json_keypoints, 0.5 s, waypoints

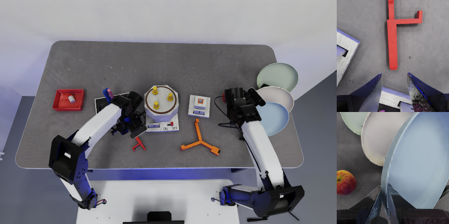R 341 -373 216, 41 -63 -66, -86 -51 -5, 6. L 304 132 78, -2 -1 -100, -58 82 0, 31. Camera -1 -6 942, 41 -4 -91, -2 -100 3
{"right": {"points": [291.1, -297.8, 295.1, 351.7, -366.4, 216.5, 329.7, -379.7, 215.3]}, "left": {"points": [306.2, 132.8, 197.6, 289.4, 152.7, 77.7, 318.8, 111.1, 77.5]}}

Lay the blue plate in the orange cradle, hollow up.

{"right": {"points": [230.6, -221.2, 256.8, 289.2, -283.6, 172.2, 279.4, -299.5, 179.5]}, "left": {"points": [306.3, 132.8, 197.5, 289.5, 152.8, 77.6, 319.0, 110.9, 77.5]}}
